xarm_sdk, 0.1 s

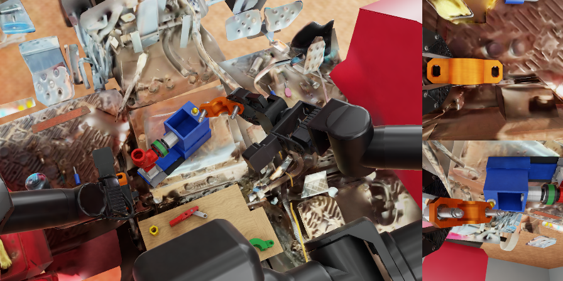R 463 -247 319, 79 29 -54, 47 27 84, 38. L 436 102 20, 26 -3 -97, -9 -100 1, 38. Camera 7 4 1167, 41 -16 -90, -38 -93 0
right.set_servo_cartesian([462.7, -247.2, 318.8, 122.9, 4.5, 113.1])
right.set_gripper_position(312)
left.set_servo_cartesian([436.4, 102.0, 19.9, 179.7, -15.1, -5.1])
left.set_gripper_position(312)

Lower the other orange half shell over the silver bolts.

right.set_servo_cartesian([451.5, -226.0, 323.5, 126.0, 1.5, 110.8])
right.set_gripper_position(0)
left.set_servo_cartesian([435.6, 102.2, 36.9, 179.8, -15.1, -5.3])
left.set_gripper_position(0)
